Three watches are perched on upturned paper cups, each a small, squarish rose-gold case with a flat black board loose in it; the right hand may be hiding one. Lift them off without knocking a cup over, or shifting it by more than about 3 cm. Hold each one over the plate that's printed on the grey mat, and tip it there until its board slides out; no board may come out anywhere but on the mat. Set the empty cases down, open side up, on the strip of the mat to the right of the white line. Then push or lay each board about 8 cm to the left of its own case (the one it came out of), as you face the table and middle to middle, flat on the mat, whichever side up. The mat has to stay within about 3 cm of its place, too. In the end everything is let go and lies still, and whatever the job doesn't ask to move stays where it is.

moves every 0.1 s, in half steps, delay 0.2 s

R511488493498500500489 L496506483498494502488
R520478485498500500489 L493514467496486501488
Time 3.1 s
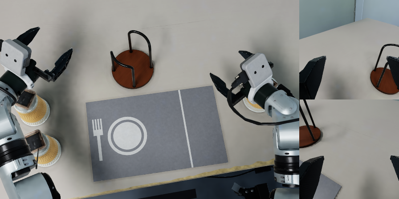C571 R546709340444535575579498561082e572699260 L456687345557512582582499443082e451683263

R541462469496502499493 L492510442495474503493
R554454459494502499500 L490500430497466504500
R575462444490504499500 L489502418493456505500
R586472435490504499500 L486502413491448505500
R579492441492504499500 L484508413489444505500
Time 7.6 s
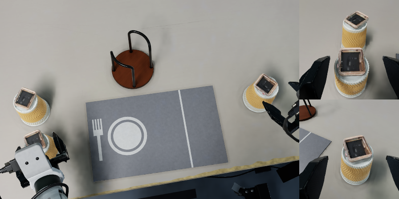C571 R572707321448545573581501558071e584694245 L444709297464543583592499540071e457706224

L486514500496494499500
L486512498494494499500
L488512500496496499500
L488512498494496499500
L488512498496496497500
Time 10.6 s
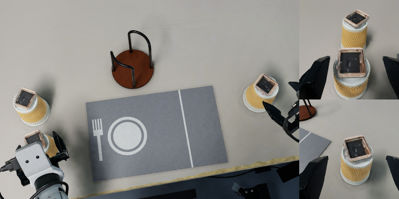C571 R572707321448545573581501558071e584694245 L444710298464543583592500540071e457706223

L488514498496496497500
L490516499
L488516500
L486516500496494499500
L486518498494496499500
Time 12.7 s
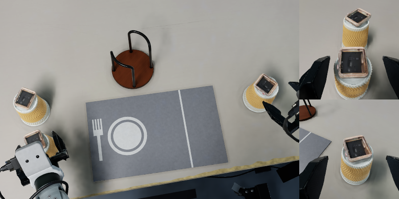C571 R572707321448545573581501558071e584694245 L443711298463543583591500541057e457706223

L484512498496496497462
L486512498496496499463
L486512498496496499463
L488504498496496499490
L488498498496496499490
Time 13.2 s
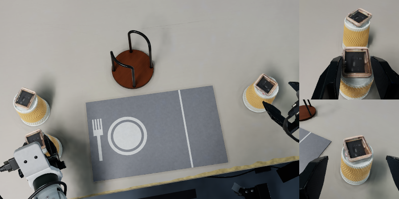C571 R572707321448545573581501558071e584694245 L442711298464543583592500540038e456706223

L488484496496496499490
L490474497496496497490
L490476497496496497490
L490488497494496497490e484492516
L490500497494496497490e485492504
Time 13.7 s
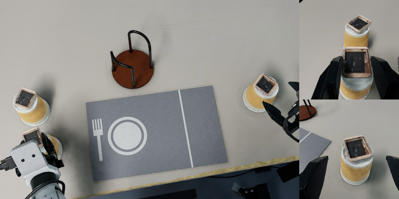C571 R572707321448545573581501558071e584694245 L442705298463542583591500541038e455706226

L492506499497498495490
L494512501497498493490
L492510501497496495490
L490510501496496497490
L490510501496496497490
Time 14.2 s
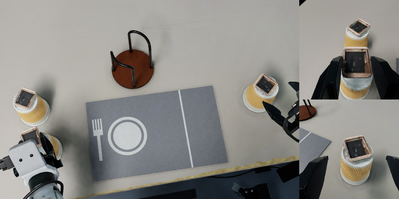C571 R572707321448545573581501558071e584694245 L442704297463543583591500540038e454705227

L492510501496496497490
L490510501496496497490
L490510501496496497490
L490510501496496497490
L490510501496496497490
L490510501496496497490
L490510501496496497490
L510500503496502497490
L527492508494508497490
L563494513492526497490
L585500514492540497490
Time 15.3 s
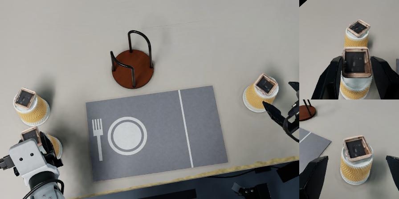C571 R572707321448545573581501558071e584694245 L444703298464543583592500539038e453705228

L597518516490552497490e481486503
L599530516490560497490e476484497
L594542517490562497490
L584548518492558499490
L578554517495566518490
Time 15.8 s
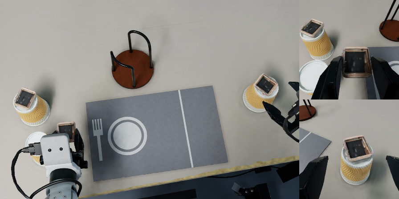C571 R572707321448545573581501558071e584694245 L465706301500547588600499500038e449702232

L576558517499576534490
L570554516510584558490
L568550516520588570490
L559542514535588584490
L551538511544586589490
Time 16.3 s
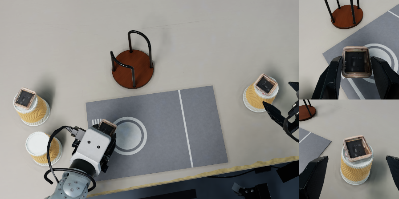C571 R572707321448545573581501558071e584694245 L483716304537552577579527444038e442694235

L535530509552580592490
L525522508555576593490
L507514505557570593490
L497508506559566593490
L491506507561564594490
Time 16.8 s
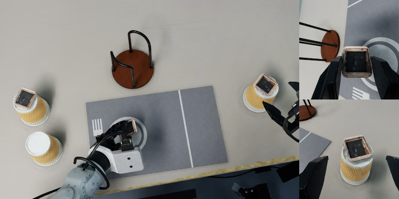C571 R572707321448545573581501558071e584694245 L493720306549553569501579439038e438684244

L493502509564564592490
L490502511564566592490
L488500510564566592490
L488500510564564592490
L488498510564564592490
